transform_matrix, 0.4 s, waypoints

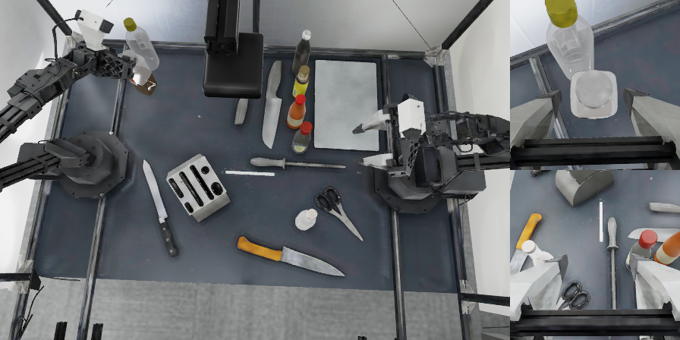R 1 -244 298, -1 81 -58, 100 1 0, 62. L 261 358 195, 64 -26 -72, -37 -93 0, 61. Camera -267 -27 1037, 26 1 -96, 5 -100 0
right matrix: -0.001 1.000 -0.006 0.001 0.580 0.006 0.815 -0.244 0.815 -0.002 -0.580 0.298; gripper: 0.062
left matrix: 0.670 -0.372 0.642 0.261 -0.269 -0.928 -0.258 0.358 0.692 0.000 -0.722 0.195; gripper: 0.061

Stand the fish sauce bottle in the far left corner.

left matrix: 0.621 -0.467 0.630 0.255 -0.326 -0.884 -0.334 0.312 0.713 0.001 -0.701 0.221; gripper: 0.062
